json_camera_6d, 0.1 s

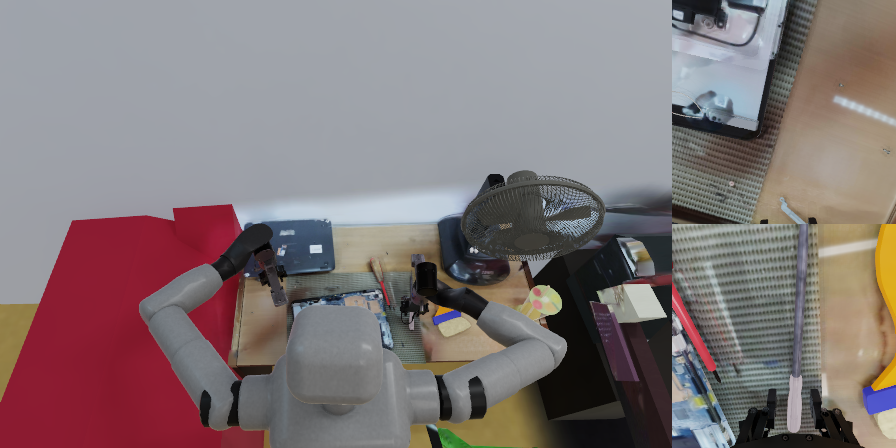R 251 293 1309, 0 54 84, 100 7 -4, 32. L -211 195 1365, 2 54 84, -92 34 -19, 38. Camera 1293, -1 -54 -84
{"right": {"position": [0.251, 0.293, 1.309], "rotation": [0.080, -0.836, 0.543, 0.997, 0.067, -0.043], "gripper": 0.032}, "left": {"position": [-0.211, 0.195, 1.365], "rotation": [0.385, 0.771, -0.507, -0.923, 0.335, -0.190], "gripper": 0.038}}

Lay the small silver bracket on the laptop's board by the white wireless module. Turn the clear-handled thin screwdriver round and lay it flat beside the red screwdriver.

{"right": {"position": [0.254, 0.295, 1.313], "rotation": [0.088, -0.839, 0.537, 0.996, 0.069, -0.055], "gripper": 0.031}, "left": {"position": [-0.212, 0.198, 1.368], "rotation": [0.371, 0.780, -0.504, -0.929, 0.315, -0.196], "gripper": 0.037}}
